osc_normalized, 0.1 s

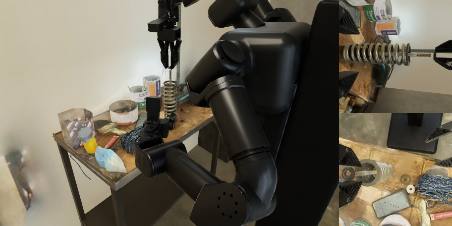R 360 -38 330, 2 -4 -100, 98 21 1, 22. L 278 99 176, 50 -85 -17, -86 -50 0, 61. Camera -261 720 648, 55 -67 -49, -77 -63 0

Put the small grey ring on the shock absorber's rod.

[0.003, 0.003, -0.006, -0.002, -0.003, 0.000, 1.00, 0.000, 0.000, 0.000, 0.000, 0.000, 0.000, -0.21]
